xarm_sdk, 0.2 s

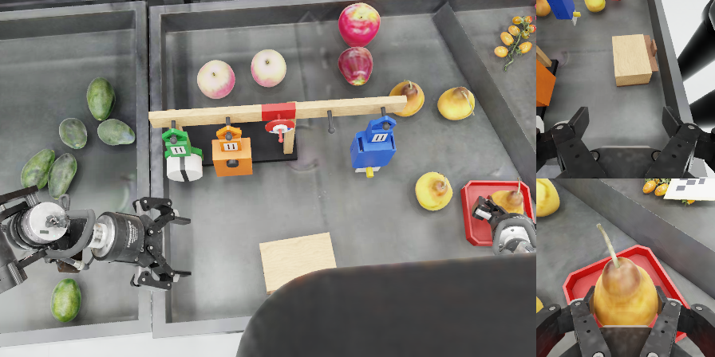R 380 -441 43, 59 -30 -75, -47 -88 -1, 68. L 278 182 183, 3 -67 -74, -100 -4 0, 87. Camera 101 48 1053, 33 0 -94, -1 -100 0
right.set_servo_cartesian([379.6, -441.1, 43.4, -179.5, -41.3, -28.3])
right.set_gripper_position(664)
left.set_servo_cartesian([278.1, 182.4, 183.4, -179.9, -41.9, -87.7])
left.set_gripper_position(843)

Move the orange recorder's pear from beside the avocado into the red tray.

right.set_servo_cartesian([379.6, -440.0, 37.1, -179.7, -41.3, -27.9])
right.set_gripper_position(601)
left.set_gripper_position(850)
